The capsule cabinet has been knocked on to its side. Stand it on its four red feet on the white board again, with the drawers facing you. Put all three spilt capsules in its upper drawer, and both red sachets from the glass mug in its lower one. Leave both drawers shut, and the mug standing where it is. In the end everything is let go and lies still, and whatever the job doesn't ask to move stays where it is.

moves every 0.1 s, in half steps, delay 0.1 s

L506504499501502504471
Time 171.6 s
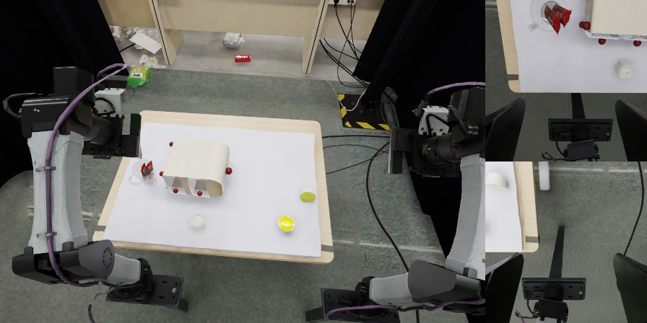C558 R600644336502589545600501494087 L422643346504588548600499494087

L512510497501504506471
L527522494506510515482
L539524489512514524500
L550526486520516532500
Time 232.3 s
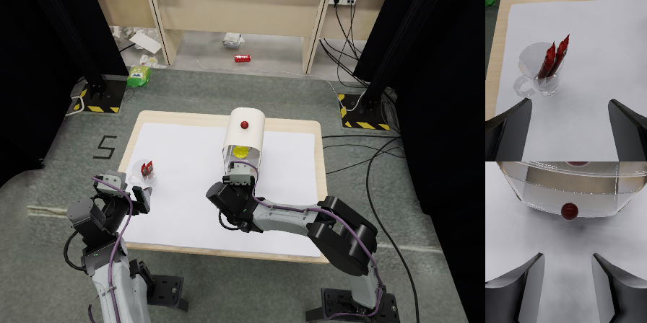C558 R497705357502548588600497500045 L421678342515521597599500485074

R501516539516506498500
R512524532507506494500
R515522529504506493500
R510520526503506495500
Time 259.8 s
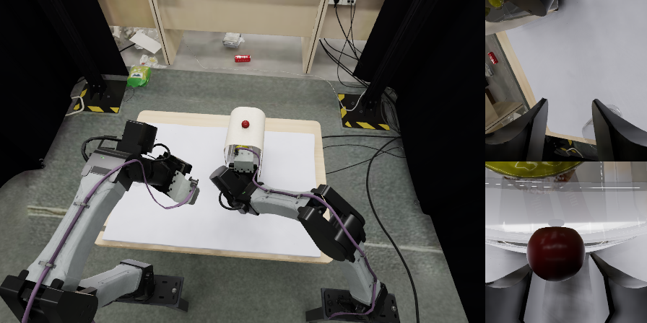C558 R503710368513551585599491490040 L457664344552579531462554425042

R475468516511498514500
R474466504511498514500
R472456476511498514500
R469446454511498514500
R473442447511500512500
R475406444511500512500
R484376450511502512500
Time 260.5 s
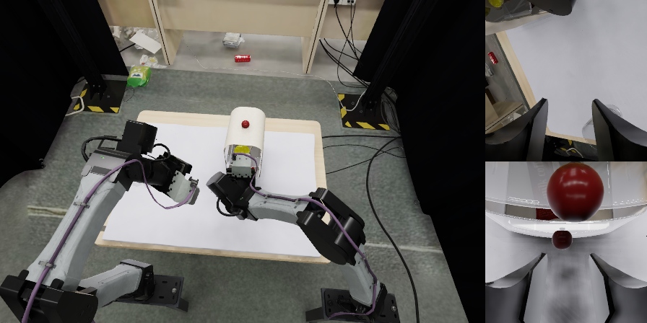C558 R501710363512551585599491491040 L457664344552579531462554425042

R493376463509504512500
R494386473509504510500
R492416483509502510500
R495440487508502506500
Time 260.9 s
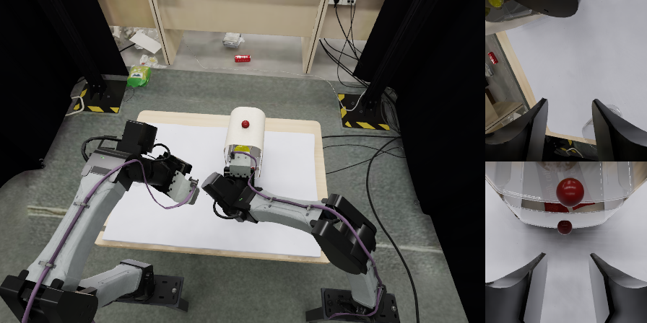C558 R500699359511550586599494491040 L457664344552579531462554425042

R495450489508500506500
R492450492508500508500
R490448492509500510500
R490448492509500510500
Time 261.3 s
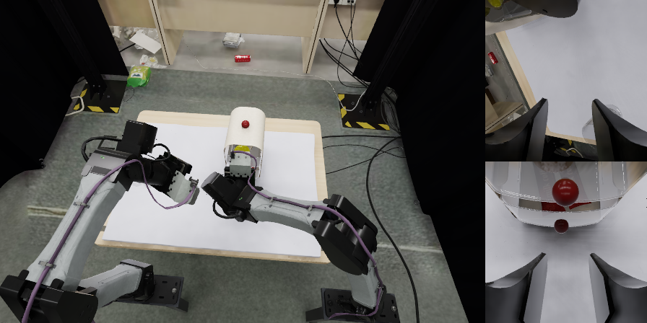C558 R500698358512551585599492490040 L457664344552580530462554425042

R490452494509500510500
R494464499508500506500
R496484501
hold
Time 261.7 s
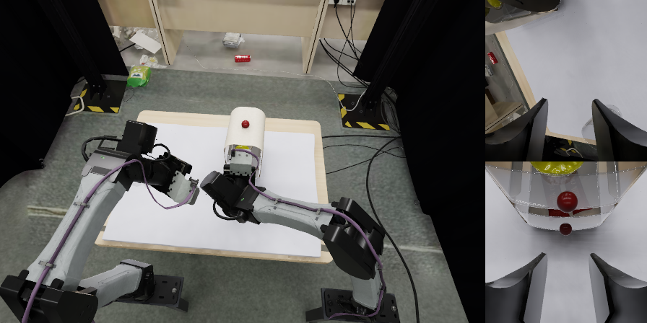C558 R499692357510548587599497490040 L457664344552580530462554425042

R497502503
R496504501
R496504501
R496502501
R497502503
R497502503
R497502503
R497502503
R496504501
R498504500
R498504500
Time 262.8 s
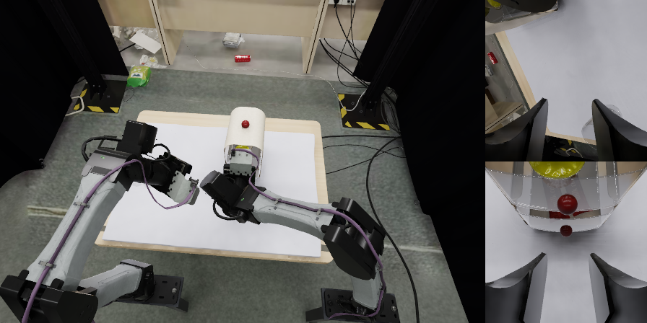C558 R499691357510547588599497490040 L457664344552580530462554425042

R500506500
R500506500
R500506500
R500506500
R500506500
R500506500
R500506500
R500506500
R500506500
R500506500
R500504500
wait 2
